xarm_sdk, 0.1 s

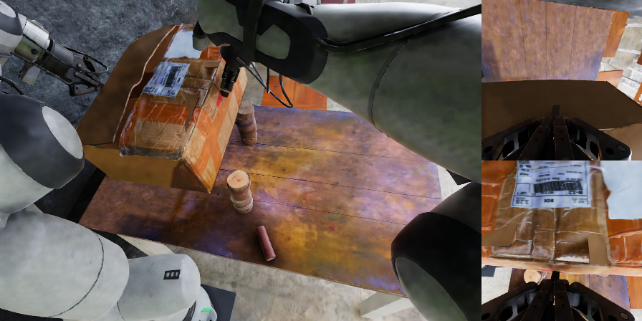R 467 225 431, -2 41 -91, 100 5 1, 0. L 464 591 413, 27 -32 -91, 96 8 26, 0. Camera -19 -7 896, 51 25 -82, 24 -96 -14
right.set_servo_cartesian([467.1, 225.3, 431.4, 179.6, -24.1, 93.3])
right.set_gripper_position(0)
left.set_servo_cartesian([464.0, 590.5, 413.3, 164.2, 19.3, 89.7])
left.set_gripper_position(0)

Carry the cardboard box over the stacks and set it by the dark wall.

right.set_servo_cartesian([475.8, 290.5, 433.5, 179.2, -26.2, 93.1])
left.set_servo_cartesian([463.5, 576.4, 434.2, 162.3, 25.7, 84.4])
